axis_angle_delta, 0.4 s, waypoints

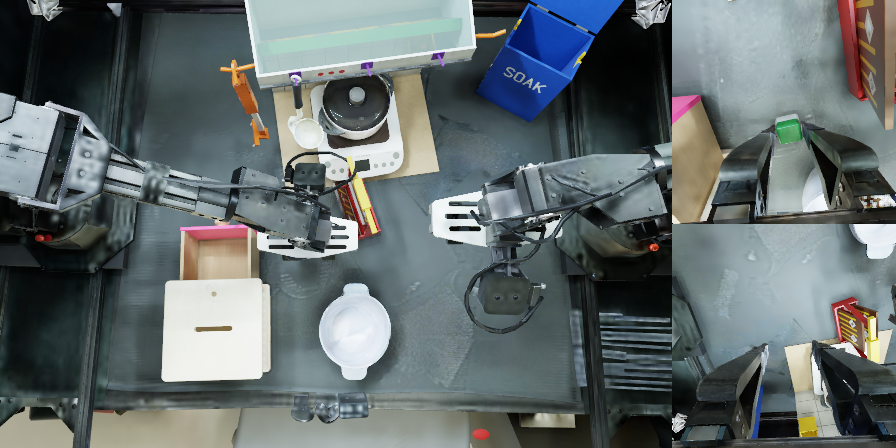R -48 -174 205, 1 1 -100, 0 100 1, 43. L -59 57 44, 1 1 -100, 2 -100 -1, 23. Camera -177 14 870, 20 0 -98, 2 -100 0

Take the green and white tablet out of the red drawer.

right position: 0.0 0.0 0.0; gripper: 4.3
left position: 0.3 -0.1 -1.8; rotation: -0.66 -0.07 -0.75 0.4; gripper: 0.0
